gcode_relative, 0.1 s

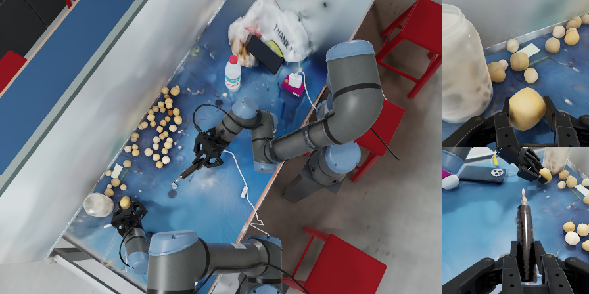R 434 -5 143, 25 70 -67, 94 -34 0, 24. L 616 254 30, 69 -43 -58, -53 -85 0, 42. Camera 199 181 1413, 15 -22 -96, -86 -51 -2

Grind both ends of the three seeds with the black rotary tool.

T1 G91 G1 X0.0 Y0.0 Z0.0 A0.0 B0.0 C0.0 S0.2
T2 G91 G1 X0.0 Y0.0 Z0.0 A0.0 B0.0 C0.0 S0.9
